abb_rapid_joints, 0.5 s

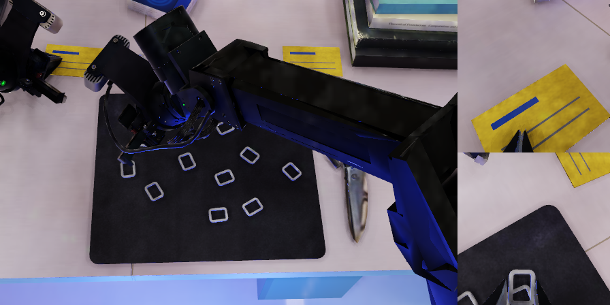R joints 39 124 92 -23 -10 -18, 397 67 45, 29 49 -82, 86 -51 0, 18. L joints -4 122 71 9 26 26, 515 193 12, 60 -49 -63, -64 -77 -1, 0. Camera 4 -7 703, 46 -7 -89, -4 -100 5
T_ROB_R: MoveAbsJ [39.2,124.1,92.3,-23.3,-9.8,-17.5], vmax, fine, tool0;
T_ROB_R: g_MoveTo 18.3;
T_ROB_L: MoveAbsJ [-3.5,122.1,70.8,8.8,25.7,25.6], vmax, fine, tool0;
T_ROB_L: g_MoveTo 0.0;

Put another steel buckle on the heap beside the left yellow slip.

T_ROB_R: MoveAbsJ [35.1,137.1,113.8,-31.4,-6.6,-12.3], vmax, fine, tool0;
T_ROB_R: g_MoveTo 0.0;
T_ROB_L: MoveAbsJ [-3.7,122.4,70.4,7.8,24.6,25.2], vmax, fine, tool0;
